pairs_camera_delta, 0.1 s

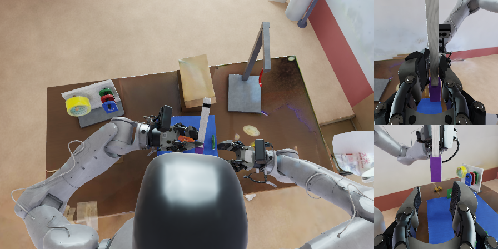R 105 90 937, -96 -20 -19, 10 -89 44, 46. L 38 46 862, 99 4 -11, -9 90 -44, 12. Camera 1224, 1 -35 -93

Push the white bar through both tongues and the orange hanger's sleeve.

R: position x=+0 y=+0 z=+0 grip=+1 | L: position x=+0 y=-1 z=-1 rotation rx=+0.3 ry=-0.1 rz=-0.1 grip=-12
